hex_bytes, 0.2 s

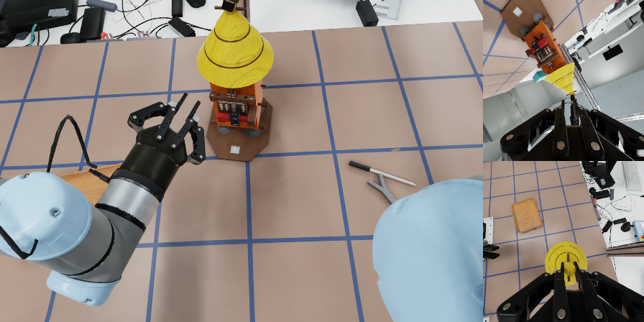R -43 391 513, -34 94 5, 15 0 99, 23. L -114 435 311, 34 11 93, -79 -49 35, 21. Camera 798, -5 91 42, 100 5 0

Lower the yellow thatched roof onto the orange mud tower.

7F97FF817800800800FFF800800800800800800C1C
